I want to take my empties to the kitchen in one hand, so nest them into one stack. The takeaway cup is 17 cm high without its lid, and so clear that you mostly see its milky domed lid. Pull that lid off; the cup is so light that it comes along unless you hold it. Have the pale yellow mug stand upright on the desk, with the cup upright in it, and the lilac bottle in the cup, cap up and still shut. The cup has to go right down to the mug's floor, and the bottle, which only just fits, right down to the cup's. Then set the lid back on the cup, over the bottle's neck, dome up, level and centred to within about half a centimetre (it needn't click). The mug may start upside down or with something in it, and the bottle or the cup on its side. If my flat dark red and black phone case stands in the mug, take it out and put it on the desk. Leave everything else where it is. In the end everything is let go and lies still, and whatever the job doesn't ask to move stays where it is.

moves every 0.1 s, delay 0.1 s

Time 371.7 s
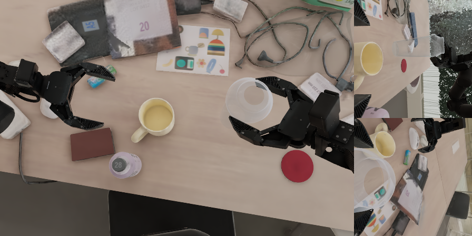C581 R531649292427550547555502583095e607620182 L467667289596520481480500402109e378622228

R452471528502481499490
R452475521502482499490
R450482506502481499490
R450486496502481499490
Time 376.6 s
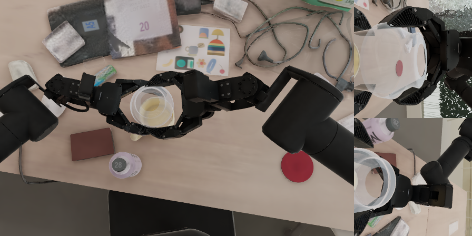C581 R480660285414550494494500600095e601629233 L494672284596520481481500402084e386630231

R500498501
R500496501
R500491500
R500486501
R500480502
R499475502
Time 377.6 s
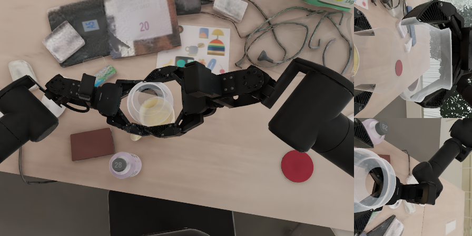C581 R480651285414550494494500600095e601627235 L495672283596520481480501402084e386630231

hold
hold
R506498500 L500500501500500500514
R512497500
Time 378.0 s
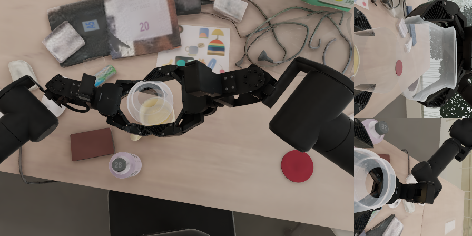C581 R480650285414550495494500600095e602627235 L495672284596520481481500402084e386630231

R524494501 L499499500500500500517
R533493501 L498499500500500500511
R544491504 L489497503500500500512
R551491503 L479495505500500500508
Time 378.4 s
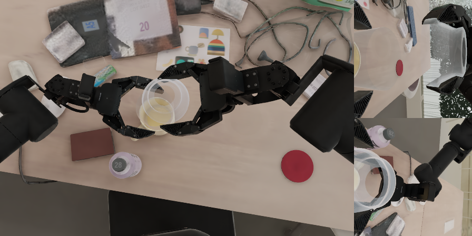C581 R490646285413549494493500600095e608620230 L494672283596521481480500402101e386630230

R548493505e522470475 L466490505501502501505
R542496503e516475478 L458485503502504502500
R529497502 L454479495504509504500
R522499502 L455476485504513506500
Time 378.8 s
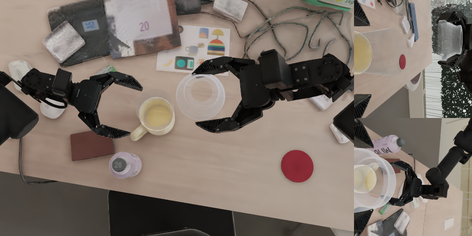C581 R507642287413550494493499600095e617609222 L480669282594523475474500403108e381625229

R511500500 L461471474506519509500
R504501500 L465469465507523511500e484477496
L471471467507521510500e487480496
L476475471506518509500
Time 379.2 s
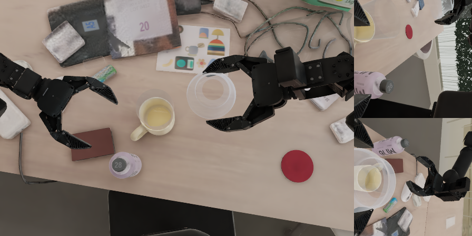C581 R511642287414550495494499600095e619606220 L464658270579538452448501415108e374615228

L482483479504513507500
L489487487503509504500
L494494494502504502500
L499498499
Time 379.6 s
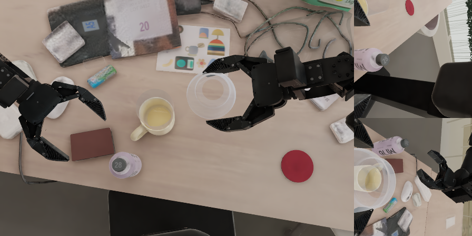C581 R511642287414550495494500600095e619606220 L457652262567546442434499425108e371610227

hold
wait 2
L504501498500500499491
L506503495500500500491
L511508490500500500475
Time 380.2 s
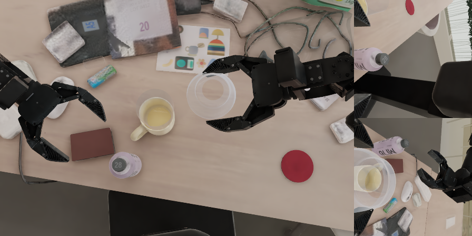C581 R511642287414550495494500600095e619606220 L458652261567547442434500425105e371610226

L515511486500500500478
L518513482499501500469
L519514481499501500479
L517512483499501500483
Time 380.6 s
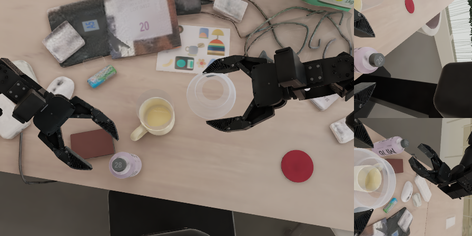C581 R511642287414550495494500600095e619606220 L464657256566547442434500425075e371612226

L514509485499500500491
L510506490
L506504493
L503502497
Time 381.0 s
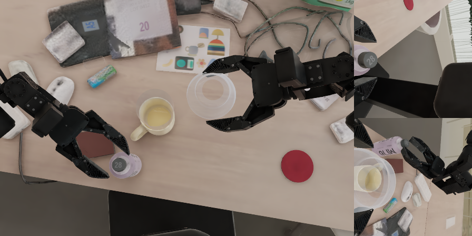C581 R511642287414550495494500600095e619606220 L469660252567547442434500425063e372613225

L501501498
hold
hold
L501500499500500500460
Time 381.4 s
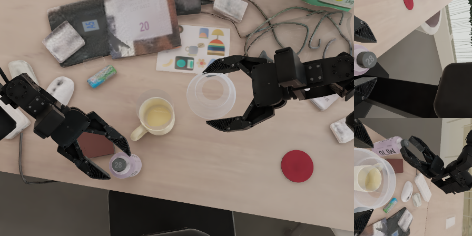C581 R511642287414550495494500600095e619606220 L469660251566547442434500425063e372613225

L501500499500500500460
L500500499500501500462
L500501500500500500480
L500501500500500500487
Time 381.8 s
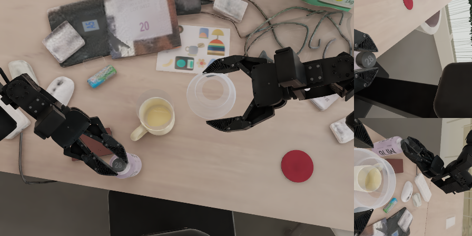C581 R511642287414550495494500600095e619606220 L469660251566547442434500425030e372613225

L500501500500500500487
L500500500500500500487
L500496500
L500491500
L501478503
L503468506501499499490
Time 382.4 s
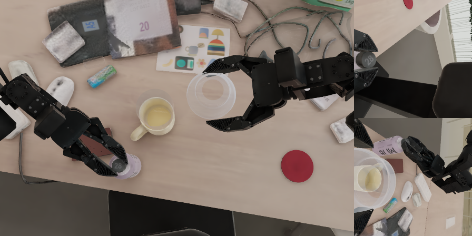C581 R511642287414550495494500600095e619606220 L470658251566547441434499425030e371613225

L505456510501497499490
L507449512501496499490
L509444517502495499490
L511442520502495500490
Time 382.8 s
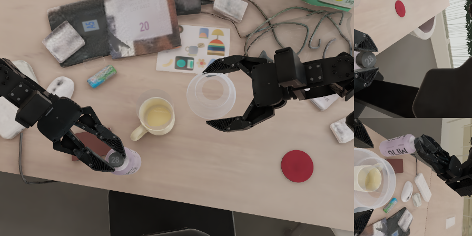C581 R511642287414550495494500600095e619606220 L472642255569546444438499422030e370607227

L511441521502495500490e504491515
L513440520502494499490e506493518
L514447521502494499490
L515454525502495499490
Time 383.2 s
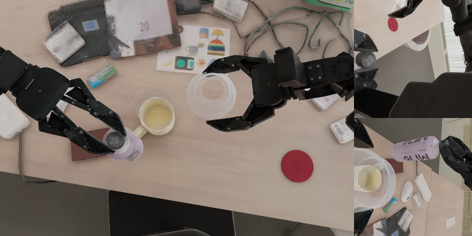C581 R511642287414550495494500600095e619606220 L476620263574547451445498416030e371603233

L518468530501495499490
L520480534501494499490
L520495533501495500490
L518504531501496500490
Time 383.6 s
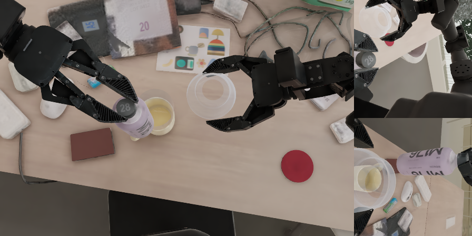C581 R511642287414550495494500600095e619606220 L483610275577547457452500412030e377602243

L514506522500497500490
L510505516e512509510
L505501508e507507505
L502498501
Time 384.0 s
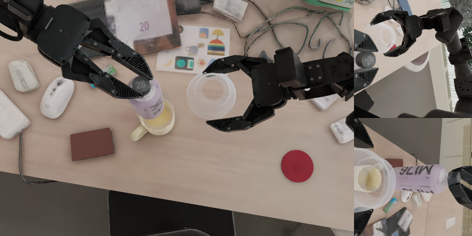C581 R511642287414550495494500600095e619606220 L488613284579548461455500411030e382604248

L500497499
L500497499
L500497499
L500497499
L500498499
hold
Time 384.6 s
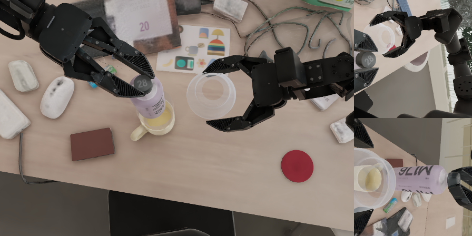C581 R511642287414550495494500600095e619606220 L488612284579547461455500411030e383605249

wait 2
L500504501
L500509501
L501520502
L501529502
L500539501
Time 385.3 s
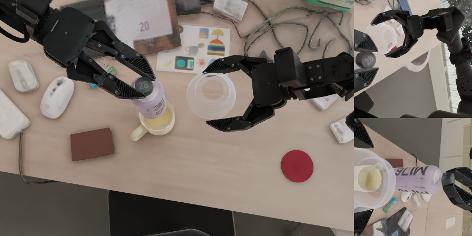C581 R511642287414550495494500600095e619606220 L488617284579547460455501411030e383607248

L500545501
L500549500
L500549500e505525488
L500548499e506526488
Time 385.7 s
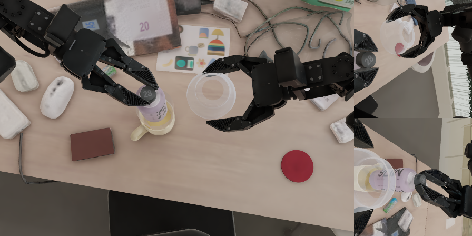C581 R511642287414550495494500600095e619606220 L488634285579548461455501411030e384613244

L502545498
L501539499
L501535499
L501526500
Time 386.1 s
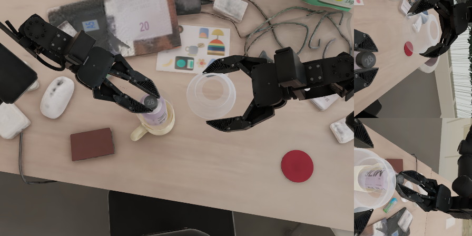C581 R511642287414550495494500600095e619606220 L488650285579547461455500411030e386621241

L501519499
L501512500
L501508500
L501504500
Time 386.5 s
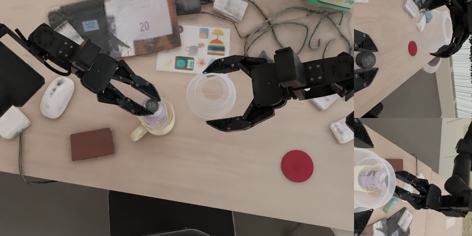C581 R511642287414550495494500600095e619606220 L488657285579547460455500411030e387623240

L501502500
hold
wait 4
L500501500500499500508
hold
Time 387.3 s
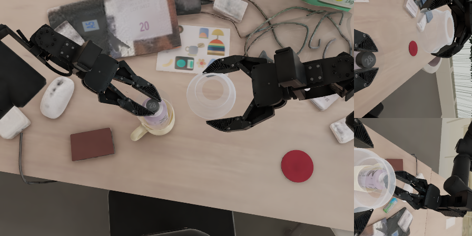C581 R511642287414550495494500600095e619606220 L488657285579547461455500410030e387624240

hold
hold
hold
L499499500500500500514
L499499500500500500508
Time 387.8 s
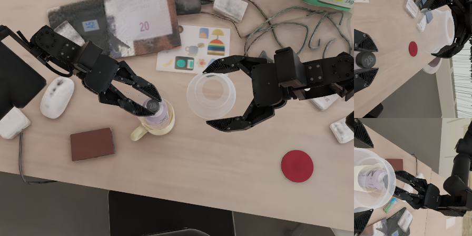C581 R511642287414550495494500600095e618606220 L489658285579547461456500410032e387624240

R494503500 L497494501500500500509
R489505500 L495489503
R477508499 L486485508500500500513
R467510498 L478483512500500500511
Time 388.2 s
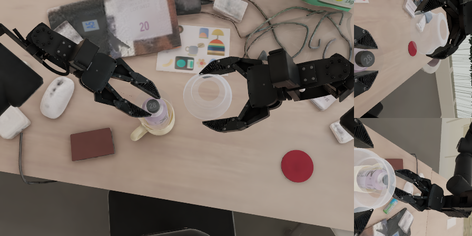C581 R508644287414550495494500600095e617609222 L487655285579547460455500411042e386622240

R455512496 L465486521500499500532
R448513497 L457489525501499499527
R450512496 L454495527501499500540
R456510496 L456499525500499500531
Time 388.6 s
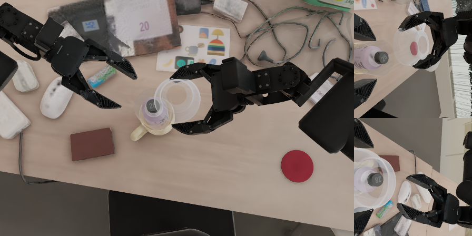C581 R492651286414551495495501600095e609622228 L473650292579547460455500411073e384619240

R469509497e477524510 L468500519500499500530
R478508498e482518505 L480499514500499500518
R489506499 L492498507500500499510
R496505500 L497499503
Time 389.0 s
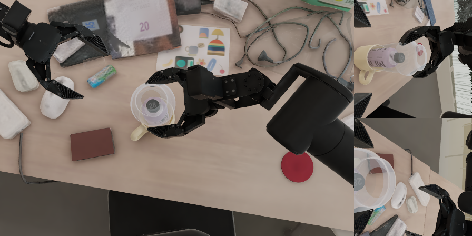C581 R481655285414550494493500600095e601630232 L461651298579547460455499410106e384618242

R499502502 Le497494501
Le497494501
hold
hold
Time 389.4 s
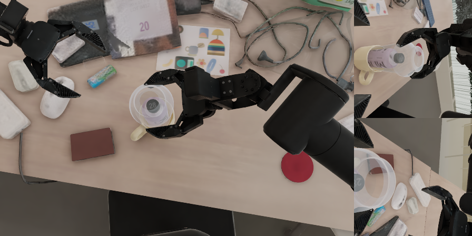C581 R480656285414550494493500600095e600631232 L460650298579546460455500411109e383616242

hold
hold
hold
hold
hold
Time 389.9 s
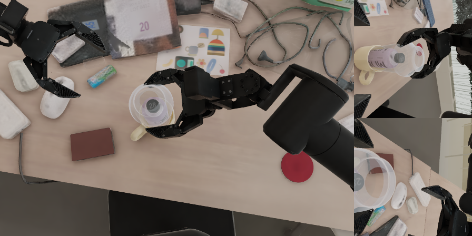C581 R480656285414550494494500600095e600631232 L460650298579546460455500411109e383616242

hold
R501501500
R501502500
R501504500
R501505499
R501506499
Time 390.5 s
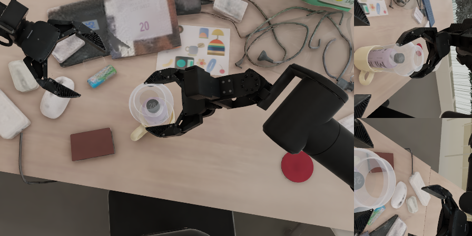C581 R480656285413550495494499600095e600631232 L460650298579546460455500411109e383616242

R502507499
R502507499
R501507499
R501506499
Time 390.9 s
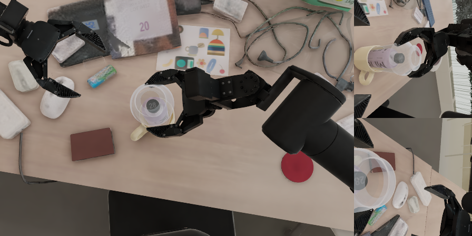C581 R480658286413550495494499600095e600631231 L460650298579546460455500411109e383616242

R500506498
R500505498
R501505498
R501503499
